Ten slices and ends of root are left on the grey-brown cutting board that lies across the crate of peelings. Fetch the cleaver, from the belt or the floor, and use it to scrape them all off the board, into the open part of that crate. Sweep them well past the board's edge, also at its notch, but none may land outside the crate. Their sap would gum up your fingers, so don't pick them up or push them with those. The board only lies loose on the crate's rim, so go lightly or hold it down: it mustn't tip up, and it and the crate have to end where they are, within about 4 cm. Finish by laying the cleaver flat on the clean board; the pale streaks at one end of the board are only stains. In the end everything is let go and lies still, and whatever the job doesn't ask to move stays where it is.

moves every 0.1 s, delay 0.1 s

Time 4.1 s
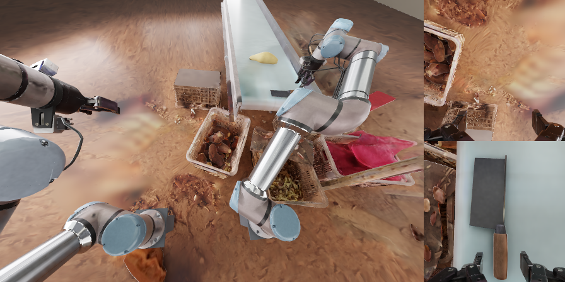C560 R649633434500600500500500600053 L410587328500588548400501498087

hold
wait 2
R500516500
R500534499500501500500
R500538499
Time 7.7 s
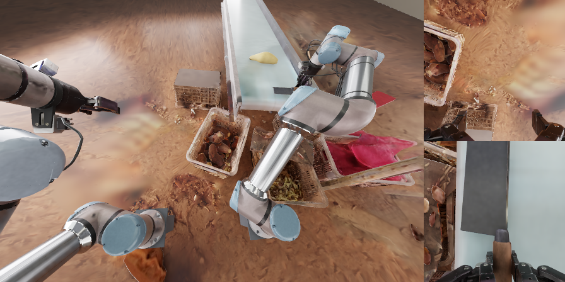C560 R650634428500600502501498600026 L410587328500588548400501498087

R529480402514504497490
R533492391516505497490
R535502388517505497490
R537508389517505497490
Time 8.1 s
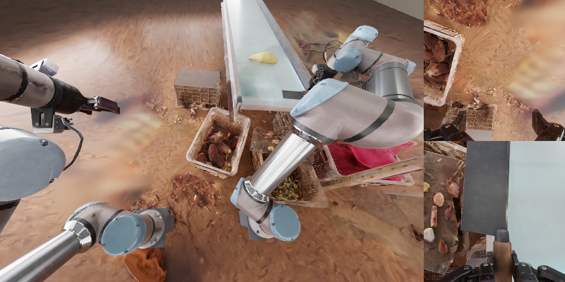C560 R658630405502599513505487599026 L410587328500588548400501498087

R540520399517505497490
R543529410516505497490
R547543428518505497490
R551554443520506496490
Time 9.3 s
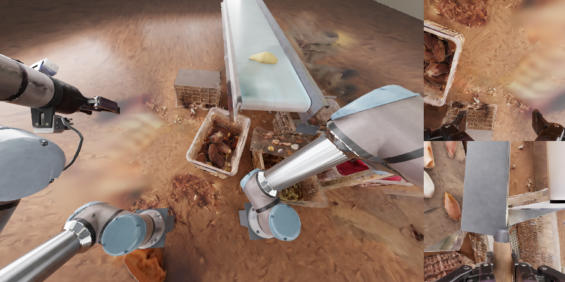C560 R694670373515582555514443581026 L410587328500588548400501498087

R508515500503501500490
R503508500
R501504500
R500502500
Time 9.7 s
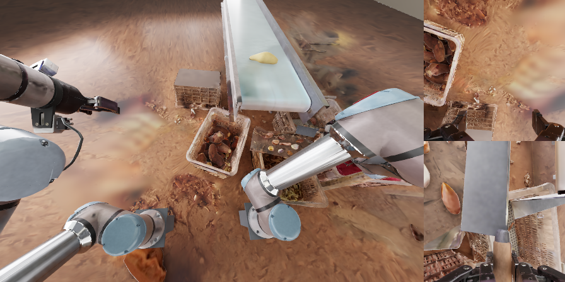C560 R697674373516581557514441580026 L410587328500588548400501498087

hold
hold
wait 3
R506528518504503499490
R511556535508506498490
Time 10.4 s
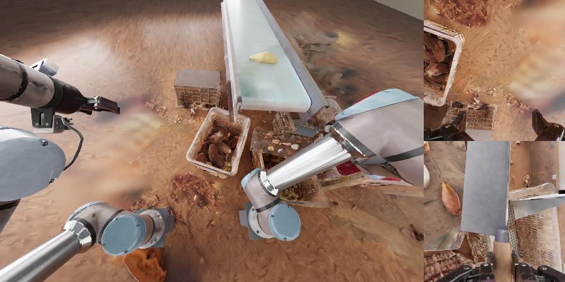C560 R697675373516581557515441579026 L410587328500588548400501498087

R510563531509507497490
R506561521510507497490
R502542510507505498490
R500523503505503498490
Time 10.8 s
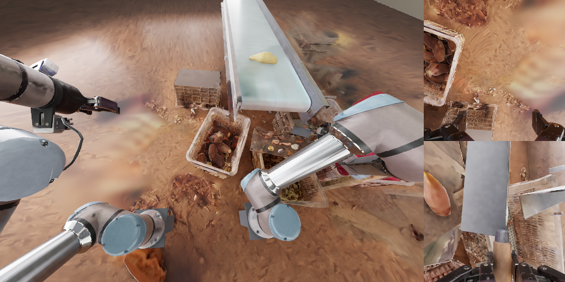C560 R699689379521576562518435574026 L410587328500588548400501498087

R498512500503502499490
R499504499
R497502491
R495501483
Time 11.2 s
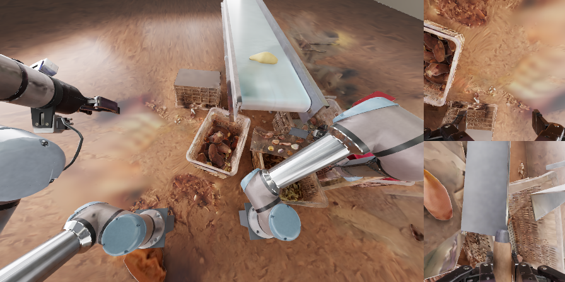C560 R699692379522574563518433572026 L410587328500588548400501498087

R490502468
R486500455
R483499447
R481500442
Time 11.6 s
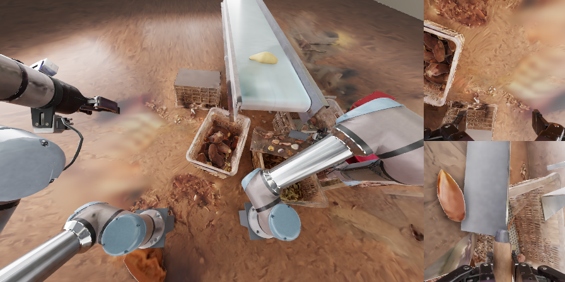C560 R696693371522574563519433572026 L410587328500588548400501498087

R480500440
R480500439
R480500439
R480500439
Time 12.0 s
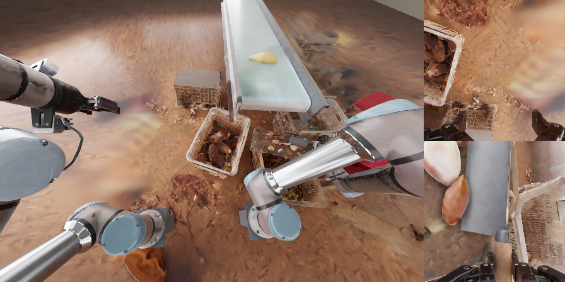C560 R691693357522574563519433572026 L410587328500588548400501498087

R480500439
R480500439
R480500439
R480500439
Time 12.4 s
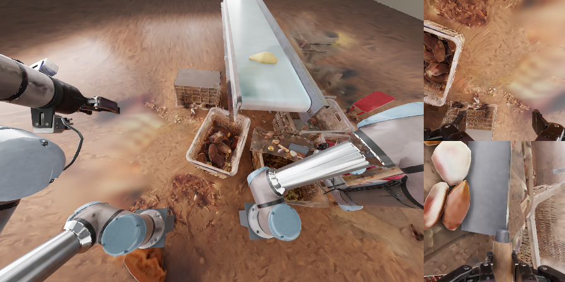C560 R686694342522574563519433572026 L410587328500588548400501498087

R480501439
R480501439
R480498441
R481494442
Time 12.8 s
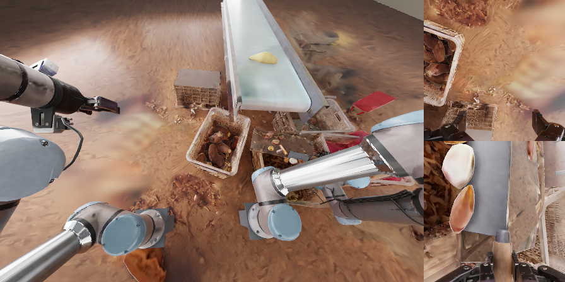C560 R681694327522574563519433572026 L410587328500588548400501498087

R483477450
R486461457
R491466472
R495476484
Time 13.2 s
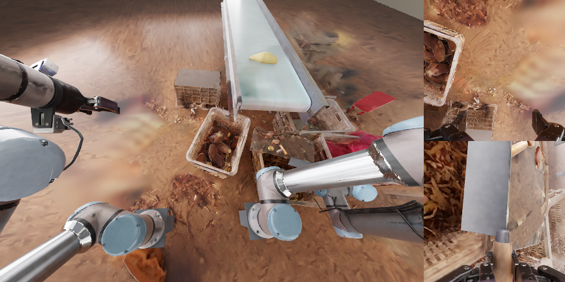C560 R677689315522574563519433572026 L410587328500588548400501498087

R497487492
R499494497
R500497499
hold
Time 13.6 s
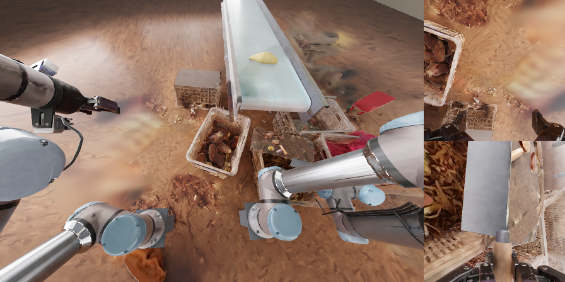C560 R676686313522574563519433572026 L410587328500588548400501498087

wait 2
R499499516
R498498532
R495497562
R493497586
R491497604
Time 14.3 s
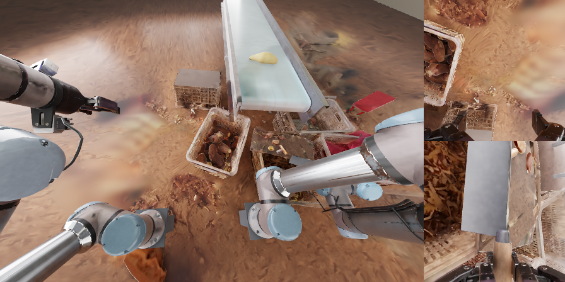C560 R675685323523574563518433572026 L410587328500588548400501498087

R490496614
R489496619
R488496621501500498490
R488496620
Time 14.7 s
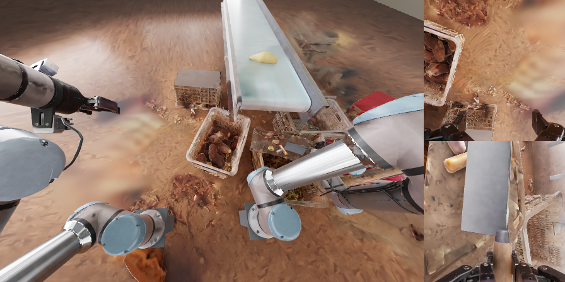C560 R674684350523574563518433572026 L410587328500588548400501498087

R488497619
R489506598
R491515577
R493527546
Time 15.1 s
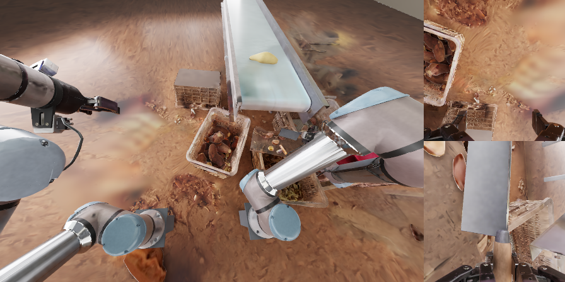C560 R672684376524573564517432572026 L410587328500588548400501498087

R496537521
R497529507
R499519500
R499510498
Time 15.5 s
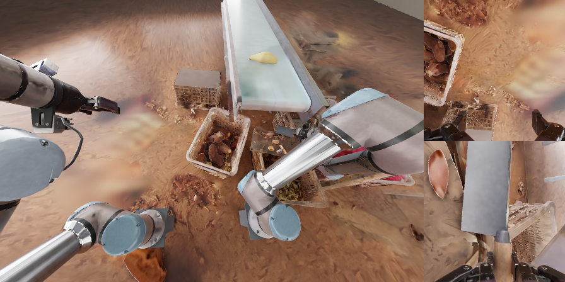C560 R671691381524573564517432572026 L410587328500588548400501498087

R499505498
R496503489
R494503480
R488503465
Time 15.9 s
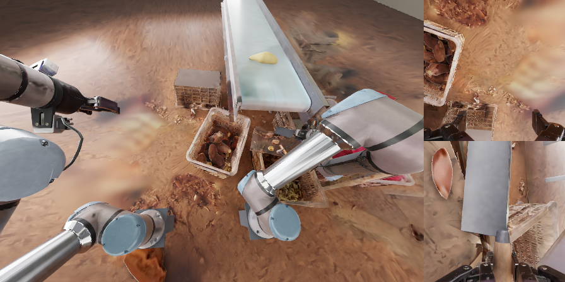C560 R670692380524573564517432572026 L410587328500588548400501498087

R485502453
R482502445
R480502441
R480502440
